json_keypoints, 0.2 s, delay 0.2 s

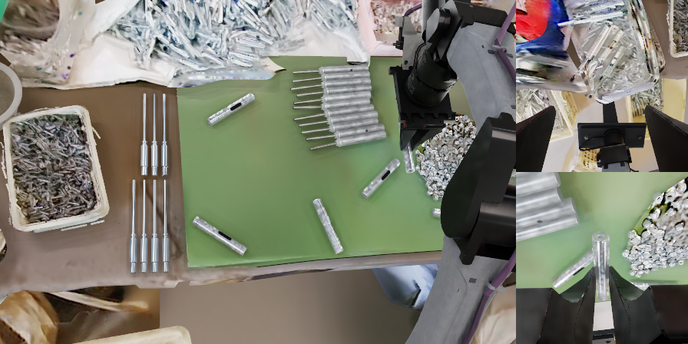R 399 -399 55, 2 -8 -100, -3 -100 8, 12. L 272 355 315, 46 -1 -89, 1 -100 2, 87. Camera -1 1 870, 38 -18 -91, -7 -98 17
{"right": {"points": [396.5, -389.3, 174.1, 399.2, -383.0, 53.2, 398.1, -415.2, 55.8]}, "left": {"points": [217.0, 355.8, 421.5, 272.1, 301.2, 315.5, 271.3, 408.1, 313.9]}}

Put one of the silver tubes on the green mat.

{"right": {"points": [333.6, -377.4, 190.6, 346.6, -377.8, 70.9, 332.8, -392.3, 71.1]}, "left": {"points": [217.0, 355.8, 421.5, 272.2, 301.2, 315.5, 271.3, 408.1, 313.9]}}
